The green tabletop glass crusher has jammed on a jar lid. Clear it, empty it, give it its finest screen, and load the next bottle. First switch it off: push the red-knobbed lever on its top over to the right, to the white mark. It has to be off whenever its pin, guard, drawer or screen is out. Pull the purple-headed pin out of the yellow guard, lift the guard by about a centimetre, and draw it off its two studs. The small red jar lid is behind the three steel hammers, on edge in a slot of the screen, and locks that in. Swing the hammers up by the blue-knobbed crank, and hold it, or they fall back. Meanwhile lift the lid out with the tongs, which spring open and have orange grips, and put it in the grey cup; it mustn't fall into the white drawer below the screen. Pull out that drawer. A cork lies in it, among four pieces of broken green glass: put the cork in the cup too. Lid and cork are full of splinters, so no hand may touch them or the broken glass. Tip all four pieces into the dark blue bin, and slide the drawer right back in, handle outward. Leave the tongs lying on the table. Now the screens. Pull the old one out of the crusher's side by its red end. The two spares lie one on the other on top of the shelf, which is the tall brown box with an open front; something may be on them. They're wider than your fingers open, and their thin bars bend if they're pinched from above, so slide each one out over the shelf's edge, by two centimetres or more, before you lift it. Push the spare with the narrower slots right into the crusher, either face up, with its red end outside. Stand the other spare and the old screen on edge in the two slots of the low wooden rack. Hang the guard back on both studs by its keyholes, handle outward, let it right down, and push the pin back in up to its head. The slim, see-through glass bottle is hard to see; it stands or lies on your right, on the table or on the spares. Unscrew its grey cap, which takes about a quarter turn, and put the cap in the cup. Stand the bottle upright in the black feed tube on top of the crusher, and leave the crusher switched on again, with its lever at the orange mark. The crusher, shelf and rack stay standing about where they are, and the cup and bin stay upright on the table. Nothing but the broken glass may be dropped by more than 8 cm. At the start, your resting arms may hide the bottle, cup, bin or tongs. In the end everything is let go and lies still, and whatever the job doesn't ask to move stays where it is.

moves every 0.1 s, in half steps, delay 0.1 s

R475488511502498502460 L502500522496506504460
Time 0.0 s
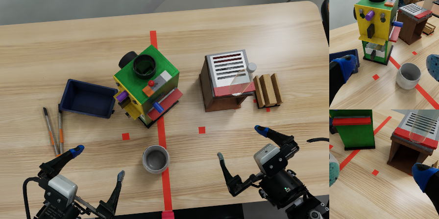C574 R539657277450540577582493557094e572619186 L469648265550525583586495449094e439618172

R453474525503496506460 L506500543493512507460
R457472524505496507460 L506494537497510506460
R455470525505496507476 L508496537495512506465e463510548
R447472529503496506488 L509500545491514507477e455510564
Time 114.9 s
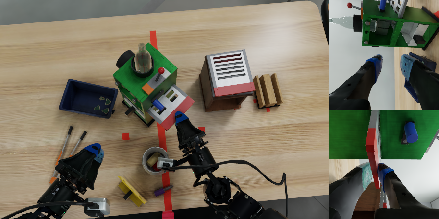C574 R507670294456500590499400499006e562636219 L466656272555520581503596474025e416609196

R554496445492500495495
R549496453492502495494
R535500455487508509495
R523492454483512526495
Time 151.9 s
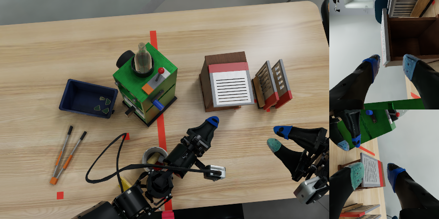C574 R551643276417519552509412546029e593600206 L531669290566509575495600493031e458639223

R507500491513492495500
R504502496
hold
hold
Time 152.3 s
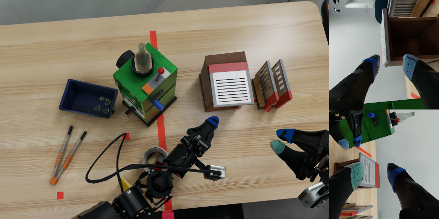C574 R552642275415518549503408538029e593600206 L531669290566509575495600493031e458639223

hold
L506500519502500498500
L511500533504500498500
L509500527
L508500523502500498500
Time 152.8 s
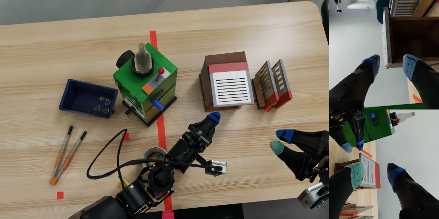C574 R552642275415518549503408538029e593601205 L532669293566507575496600495031e460638225

L506502523
L507498525502500496500
L506498521
L504500517
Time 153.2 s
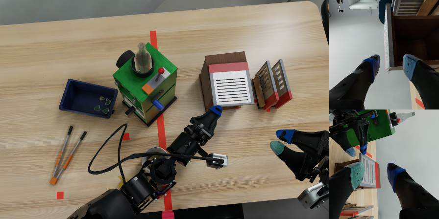C574 R552642275415518549503408538029e593601205 L534669297567504574497600496031e464637228

L504498517
L506498517502500498500
L506498517
L505500513
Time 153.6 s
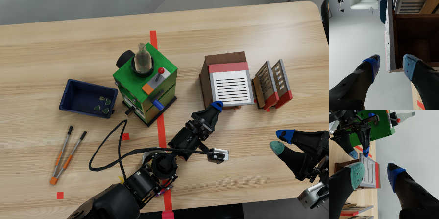C574 R552642275415518549503408538029e593601205 L535669300567503574498600497031e466637230

L501500506500500498469
L502500502500500498469
L502500502500500500482
L502498502498498500494
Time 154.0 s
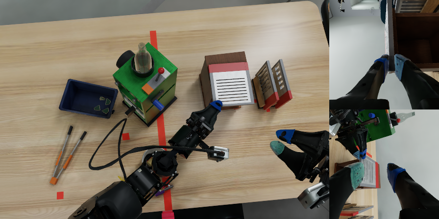C574 R552642275415518549503408538029e593601205 L535669301567503574498600498007e468636231

L502498502498498500494
L500500500498500500494
hold
hold
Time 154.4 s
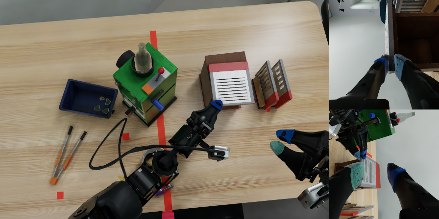C574 R552642275415518549503408538029e593601205 L535669302567503574498600497007e468636231

hold
hold
L502500484
L503500470
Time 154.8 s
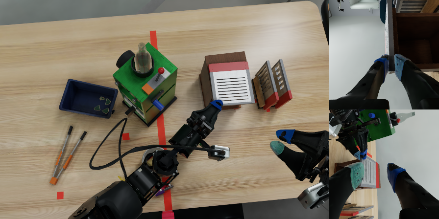C574 R552642275415518549503408538029e593601205 L535669302567503574498600497007e468636231

L500478464
L498454466
L480442462504516498494
L469442455506530497494
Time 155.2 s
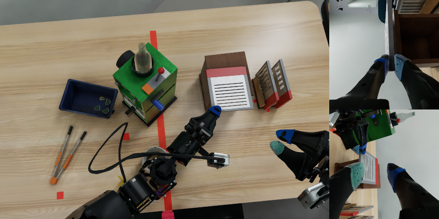C574 R552642275415518549503408538029e593601205 L533664296567505574497600496007e460638227

L469464467504522498494
L469466467504524498494
L468458456505532494494
L465468470506524499494
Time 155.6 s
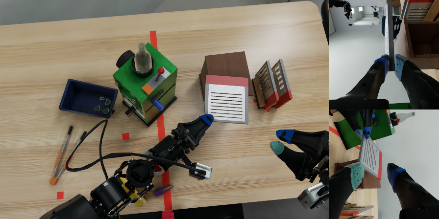C574 R552642275415518549503408538029e593601205 L528659290577504563497600497007e448636225

L465466472506522499494
L466456460506530497494
L465466470506524499494
L465466472506524499494
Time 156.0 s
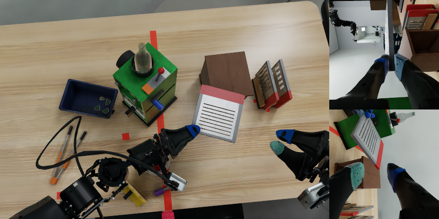C574 R552642275415518549503408538029e593601205 L518654281589504546496600499007e435630223

L462458464506530497494
L462466474508522499494
R483494492508488501500 L462466474506522499494
R463488484514476501500 L460458464506530497494
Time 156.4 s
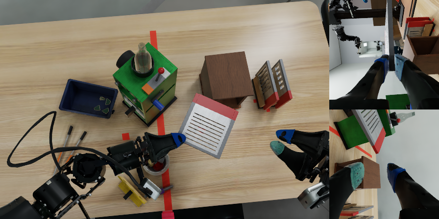C574 R552642274414517548503407538029e593601206 L511649274595504530496600501007e427624223

R469490489512480501500 L462466476508522499494
R467486489514480501500 L462466476506522499494e481480490
R457484484518474502500 L458460463504530496494e479478490
R463486486516478504500 L462470476504520498494
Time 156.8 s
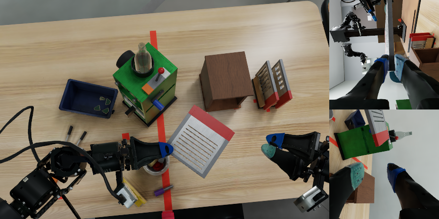C574 R546641271408513536498404529029e593603208 L504642267599503511497600504007e423619222

R463486488516478504500 L463474472506522501494
R457484484518474504500 L457462465506528499494
R465486488516480504500 L460470476506522499494
R461484486516476504500 L464472476506520499494
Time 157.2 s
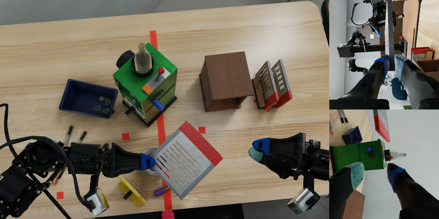C574 R539638268403508522496402518029e592606210 L496637260600503493497600505007e419614220

R454484481520472504500 L463472470504524498494
R465484486516480504500 L468480483504516500494
R467486487514482503500e498504520 L488488501
R465488484514478501500e498504522 L497496506
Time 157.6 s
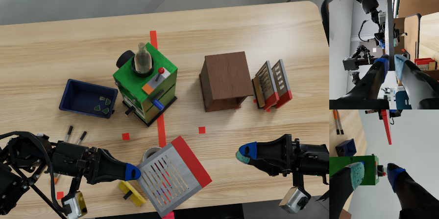C574 R532636266400504509497400507029e591610213 L490633255598503480498600507007e417611220

R465488484514478501500 L498496504
R481488492510486501500 L498496504
R483490492508488503500 L500496504
R483492492508488501500
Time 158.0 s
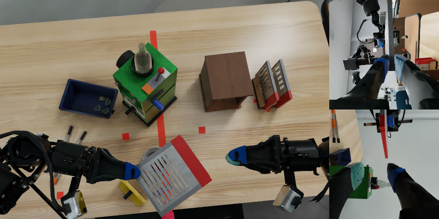C574 R527634263400503498497400499029e590611216 L490633255598503480499600507007e417611220

R481494492506490503500
R483492492506490503500
R483494492506490501500e502494516
R485492492506490501500e504492517
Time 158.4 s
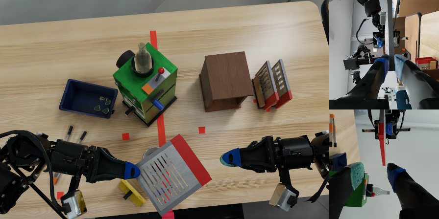C574 R524634262401503490498400494029e589613218 L490633256598503480499600508007e417611220

R488494495506492501500
R492494497
R496496498
R498498498
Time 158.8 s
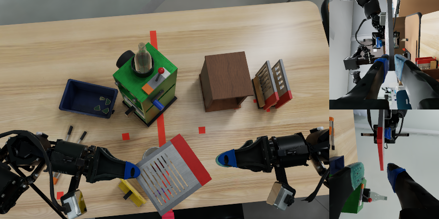C574 R522633261401503487498400491029e589613220 L490633256598503480499600508007e417611220

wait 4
R480496498500486500500
R464494496498476500500
R472492503498484500500
R479498504500494498500e498496524
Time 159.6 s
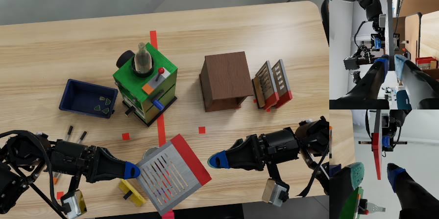C574 R517632260403502476500400491029e587616223 L490633256598503480499600508007e417611220

R480502502498496498500e502492518
R480502502
R484498502
R486498503
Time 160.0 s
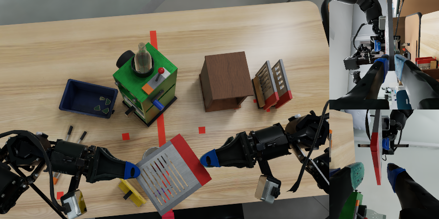C574 R514632260404503473499400492029e586616227 L490633256598503480499600508007e417611220

R486500501
R484500502e503492512
R484500502e503490514
R492500501
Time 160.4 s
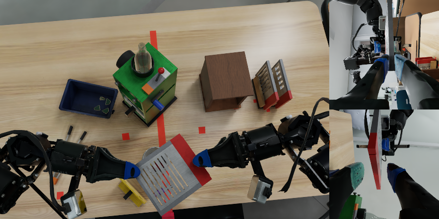C574 R510632260404503473499400492029e586616228 L490633256598503480499600508007e417611220

R498498502500500500471
R500500502500500500471
R500500504500502500483
R502500502500502498495
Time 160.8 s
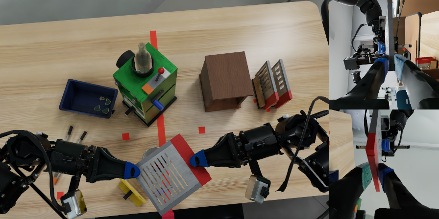C574 R510632260404503472499400492006e586616229 L490633256598503480499600508007e417611220

R502500502500502500495
R500500502500502500495
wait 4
L500500500500500500524
L500500500500500500524
L498502498500500500518
hold
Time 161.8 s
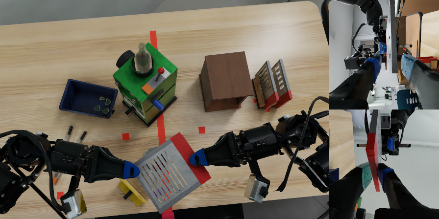C574 R509632261404504474499400491006e586616229 L490632256598502480499600508028e417611220

hold
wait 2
L470502497500490500500
L441502492500482500500
L451504491498486504500
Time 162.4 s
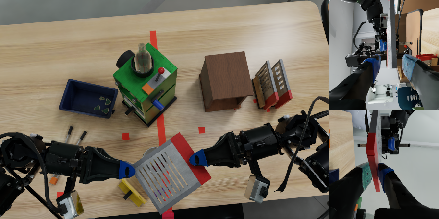C574 R510632261404503474499400491006e586615229 L486632256599502485499600509029e416610218

R510516503496514496495 L465520488487486505508
R519534506493528491495 L463536486478480502508
R526546505491534489495 L460556482467476507505
R524546504491534489495 L468562483465476508500
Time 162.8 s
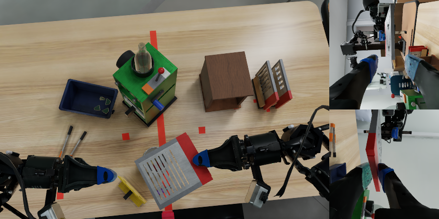C574 R512637261401506486495400496006e588613225 L477636254600504497496600500037e413605212

R524546504491536489495 L472560483465476506500
R524544504493536489495 L470562483463476506500
R524542504493536489495 L472562481463476508500
R521542506495536489495 L472562481463476508500
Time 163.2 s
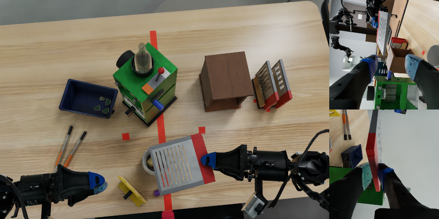C574 R517646263402513511487401505006e592608219 L472647252599509512494597477037e412603209

R519538508497536492495 L472560481463478506500e504510480
R515536510497536494495 L474560481463478506500e506514481
R511532511500536496495 L481550486466476500500
R507528515502536498495e486526458 L489542487466474496500
